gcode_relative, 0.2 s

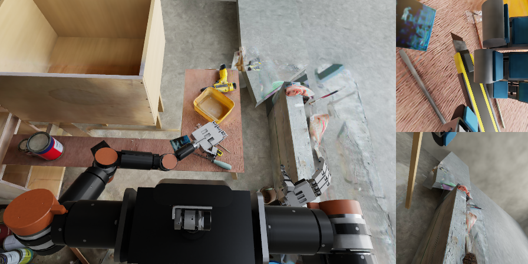R 287 -477 64, 80 1 -60, -1 100 1, 142, tips -102 -34 149, -164 -200 127, -135 -219 125, -105 -237 123. L 392 -85 43, 5 13 -99, 94 -34 0, 0, tips -100 69 134, -93 106 130, -46 83 79, -23 99 68. Camera -39 -4 1111, 44 0 -90, 3 -100 2

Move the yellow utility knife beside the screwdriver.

T2 G91 G1 X0.3 Y-0.2 Z-12.3 A-0.5 B0.1 C0.5 S0.0
